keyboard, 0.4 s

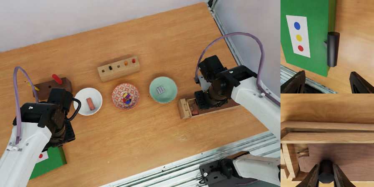R 246 679 176, 1 100 -2, 97 -1 22, 18. L -288 642 37, -34 92 -17, 84 38 40, 57. Camera 759, 0 95 31, 100 0 0

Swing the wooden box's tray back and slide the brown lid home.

R> a2 x14 L> x1
